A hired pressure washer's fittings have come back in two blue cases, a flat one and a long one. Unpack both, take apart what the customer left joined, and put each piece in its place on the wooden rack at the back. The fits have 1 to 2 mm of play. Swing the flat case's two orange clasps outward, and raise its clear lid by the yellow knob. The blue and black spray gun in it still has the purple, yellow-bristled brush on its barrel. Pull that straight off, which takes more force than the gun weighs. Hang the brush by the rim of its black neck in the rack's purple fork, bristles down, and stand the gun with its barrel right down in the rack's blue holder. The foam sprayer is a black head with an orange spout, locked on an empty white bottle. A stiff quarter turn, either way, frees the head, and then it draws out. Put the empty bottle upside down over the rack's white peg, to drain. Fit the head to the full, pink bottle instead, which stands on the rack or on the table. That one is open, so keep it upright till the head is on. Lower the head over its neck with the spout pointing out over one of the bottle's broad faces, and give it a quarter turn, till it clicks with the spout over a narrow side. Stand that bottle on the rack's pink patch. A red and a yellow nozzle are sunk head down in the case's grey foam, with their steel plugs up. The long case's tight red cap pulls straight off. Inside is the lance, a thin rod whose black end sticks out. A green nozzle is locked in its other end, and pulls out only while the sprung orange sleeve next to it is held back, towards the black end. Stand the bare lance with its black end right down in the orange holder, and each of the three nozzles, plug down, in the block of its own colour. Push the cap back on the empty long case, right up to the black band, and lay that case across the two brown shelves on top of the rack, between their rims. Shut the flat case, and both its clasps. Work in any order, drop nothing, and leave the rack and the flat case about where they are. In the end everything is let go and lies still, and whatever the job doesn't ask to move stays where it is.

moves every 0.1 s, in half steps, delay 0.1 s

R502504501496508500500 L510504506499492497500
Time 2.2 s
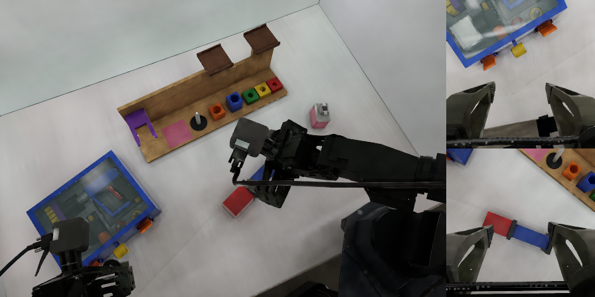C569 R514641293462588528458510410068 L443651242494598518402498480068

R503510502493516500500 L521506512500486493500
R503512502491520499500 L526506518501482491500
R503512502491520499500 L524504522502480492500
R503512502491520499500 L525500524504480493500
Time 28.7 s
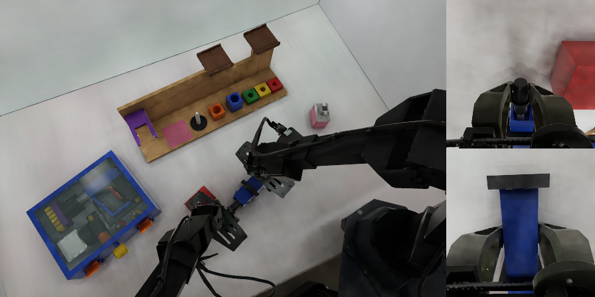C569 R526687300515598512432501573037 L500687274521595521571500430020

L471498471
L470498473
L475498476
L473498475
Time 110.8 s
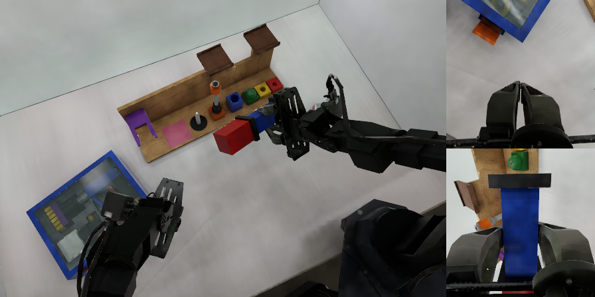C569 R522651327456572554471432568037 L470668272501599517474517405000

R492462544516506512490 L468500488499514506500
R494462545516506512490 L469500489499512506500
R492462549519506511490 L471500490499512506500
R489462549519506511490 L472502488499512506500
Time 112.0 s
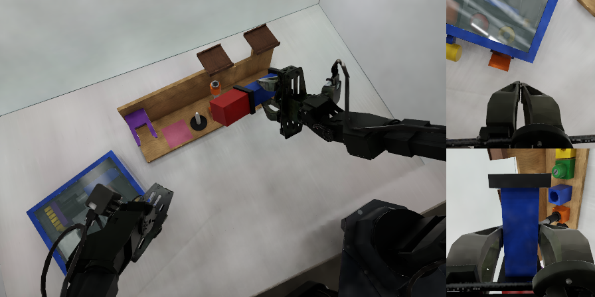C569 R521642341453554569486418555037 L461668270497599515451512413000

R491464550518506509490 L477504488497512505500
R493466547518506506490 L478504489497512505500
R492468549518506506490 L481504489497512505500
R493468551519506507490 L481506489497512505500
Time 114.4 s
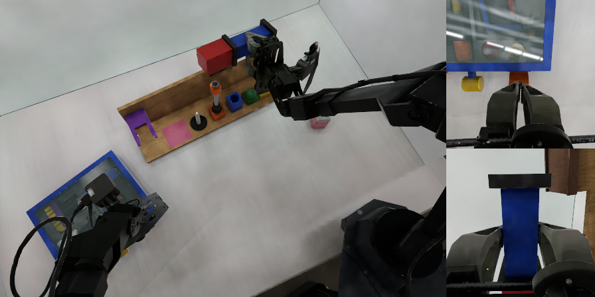C569 R515641374465518592501402519037 L453671267491599511424500435000

R489484531515504502490
R488482528516504500490
R489482526515504502490
R488480523515502502490
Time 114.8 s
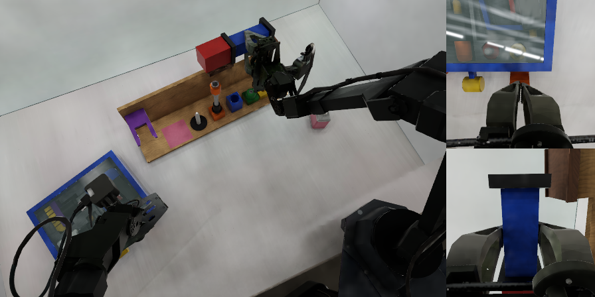C569 R514643377467514593501401515037 L453671267491599511424500435000

R488478523515502502490
R490474517512500503490
R490474517512500503490
R491476518512502503490
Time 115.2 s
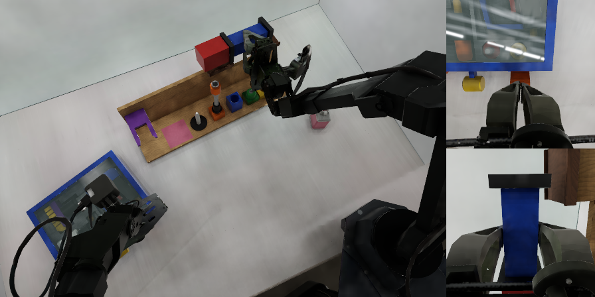C569 R513644379468512594501401513037 L453671267491599510424500435000

R491478518512502503490
R490476517511502502490
R490476517511502502490
R489476519513500501490
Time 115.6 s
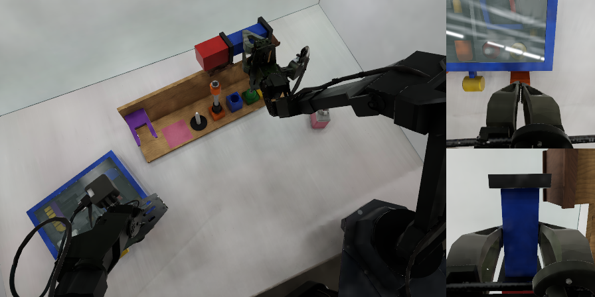C569 R513645380470510595501401511037 L453671267491599510424500435000

R489476519513500501490
R489476519513502501490
R490476517512502503490
R490478517512502503490
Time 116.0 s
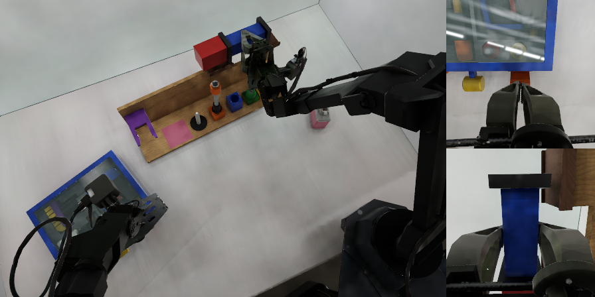C569 R513647382470508595500400509037 L453671267491599510424500435000

R490478517512502503490
R491474515511500502490
R491472511511500502490
R491468511511500502490
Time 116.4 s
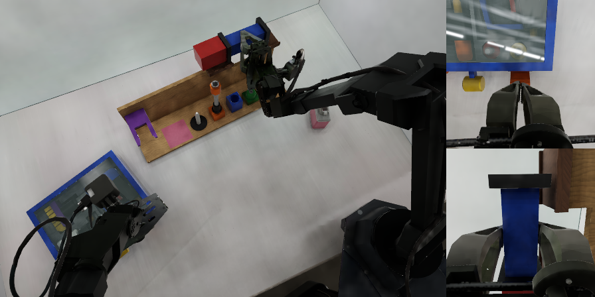C569 R512648383471507596500400507037 L453671267491599510424500435000

R491468511508500502490
R489470510508500502490
R492468509508500502490
R493472508508500502490
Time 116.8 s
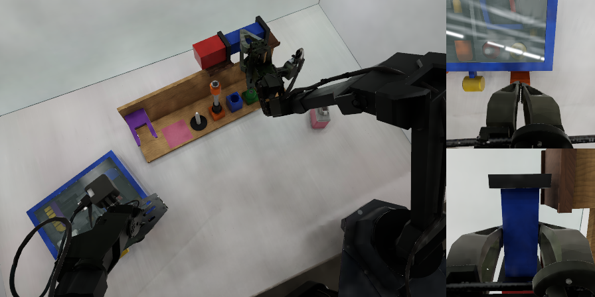C569 R512647383472506596500400506037 L453671267491599510424500435000

R495480504
R498484503
R499488502
R499490502
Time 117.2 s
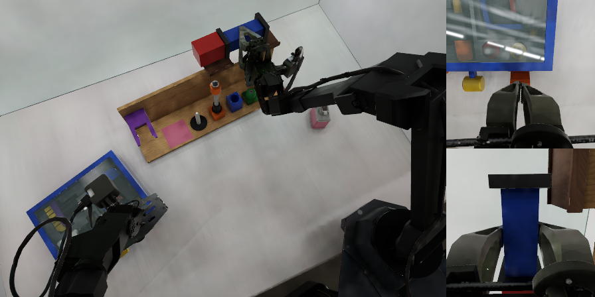C569 R511645384472504596501400504037 L453671267491599510424500435000

R497490501
R500492500
R500496500
hold
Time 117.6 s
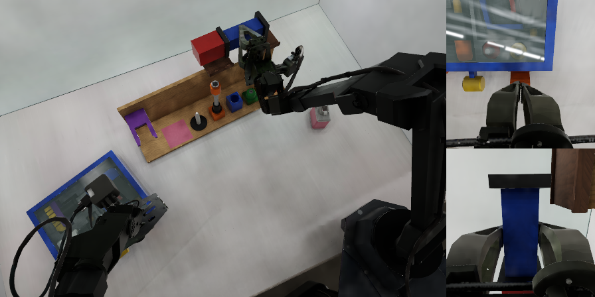C569 R511644384472503596501400503037 L453671267491599510424500435000

hold
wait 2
R498502499500498500490 L498512499
R496502500503496499490 L497520501
R497506501 L497524501
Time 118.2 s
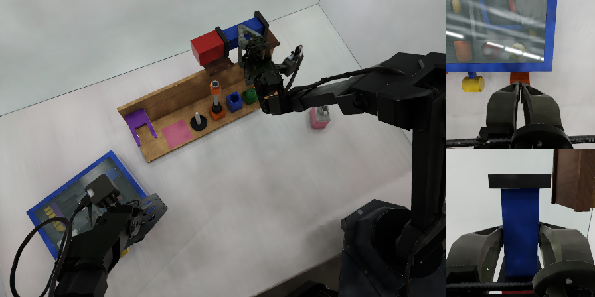C569 R511644384471502596501400503037 L453671267491599511424500435000

R499506502 L498526496
R503516502 L499524495
R503524502 L499524495
R503530502 L505524491
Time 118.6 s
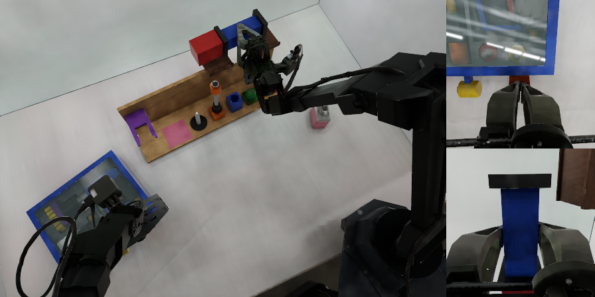C569 R510643384469500595501400501037 L452675267491599511423500436000

R505536503 L511524486
R503536502 L513522482
R504538500 L516522481
R506540501 L519520483
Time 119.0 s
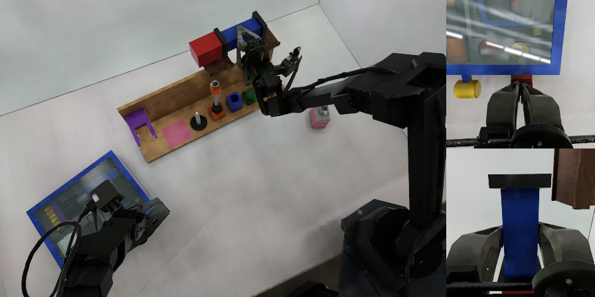C569 R510645384469500595501400500037 L453678266491599511424500434000

R504540500 L517518482
R504532500 L515514486
R504526500 L510510492
R503522502 L509508493
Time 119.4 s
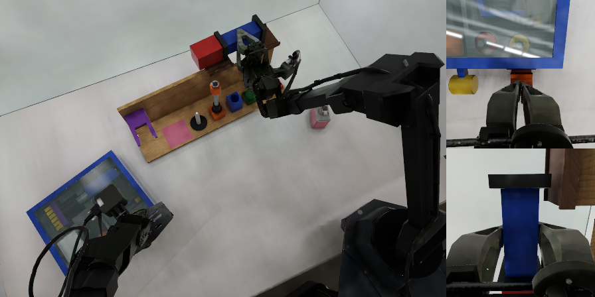C569 R510647384469500595501400500037 L454679264491599511424500435000

R503520502 L508508495
R506522501 L508508495
R504516500 L508506495
R504512500 L503492495
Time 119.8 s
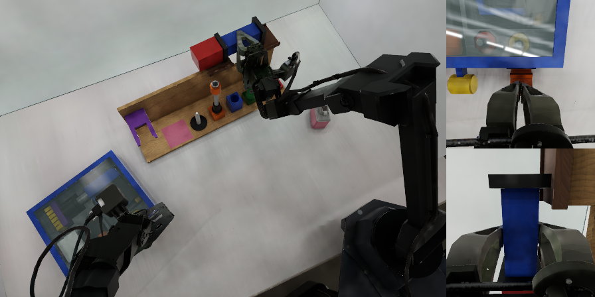C569 R510649384469501595501400501037 L455680264491599511424500435000

R503506502 L499480497
L497468498
R502502501 L495460501
L492458505
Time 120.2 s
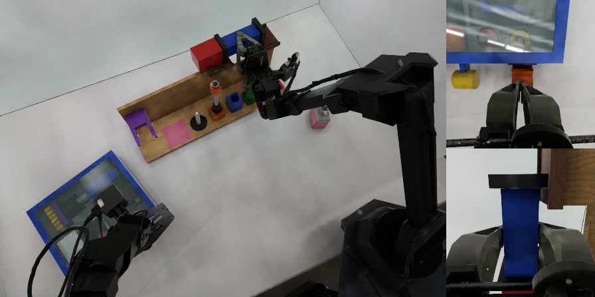C569 R510650384469501595501400502037 L455678263491599510424499435000

L491458507
R502504501 L490466508
L482474503
L474478501
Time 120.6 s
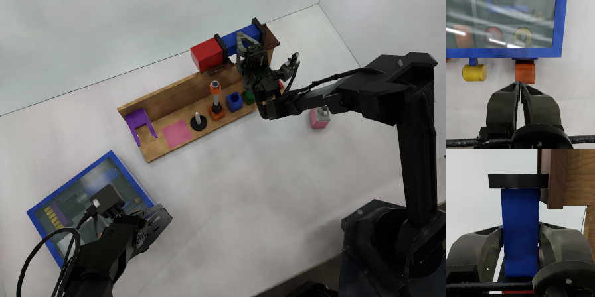C569 R510650384469501595501400502037 L454673261491599509423498436000

L466482494
L466484487
L465486484
L466486482
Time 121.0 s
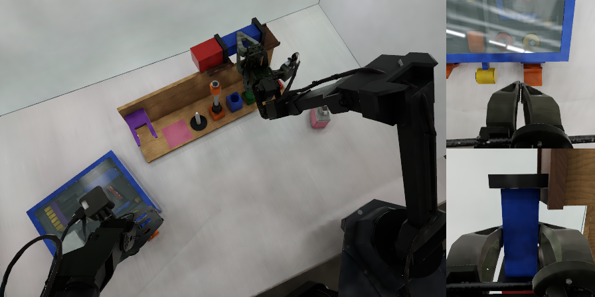C569 R510650384469501595501400502037 L450671260491599510423499436000

L466490482
L468490483
L468492483
L468494483
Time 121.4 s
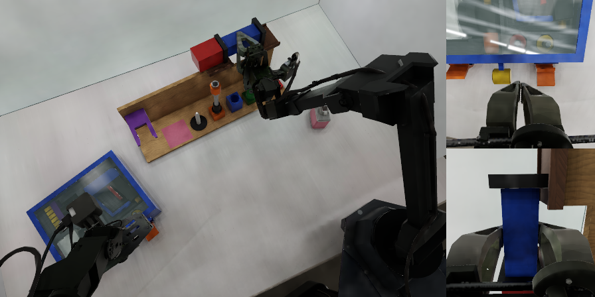C569 R510650384469501595501400502037 L445670257491599510423499436000

L465494484
L466494482
L475494487
L475494487
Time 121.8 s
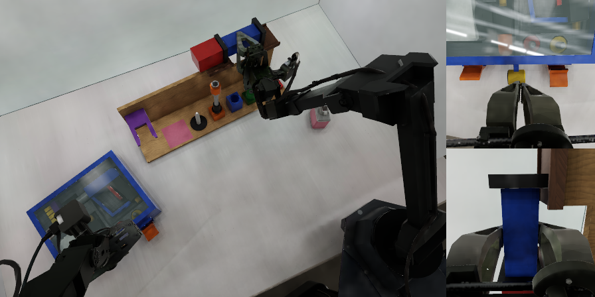C569 R510650384469501595501400502037 L440670253491599510424499436000

L473496486
L468496483
L466494482
L467494481
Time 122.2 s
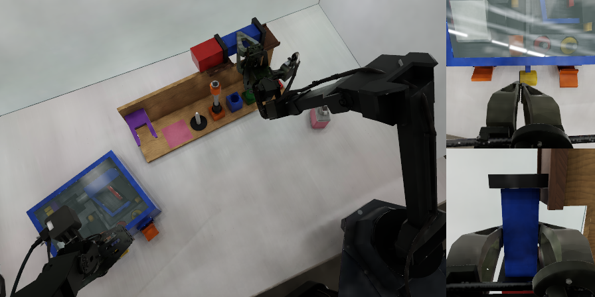C569 R510650384469501595501400502037 L437670251491599510423500436000

L467494481
L476496490
L477498488
L475500487
